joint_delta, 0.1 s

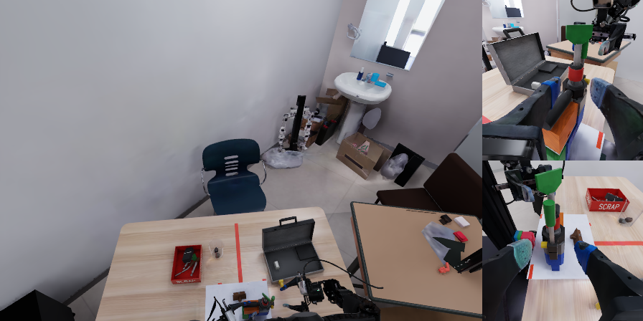R joints 23 72 -70 76 -2 39 70, 168 -152 195, 0 97 -25, 100 0 1, 49. L joints 22 -33 40 94 2 -16 -42, 141 -25 191, 45 -89 8, -89 -45 0, 35. Camera -103 26 1256, 70 -5 -71, -8 -100 -1

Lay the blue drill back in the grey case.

R502501499500498505495502 L458396463593445389687527
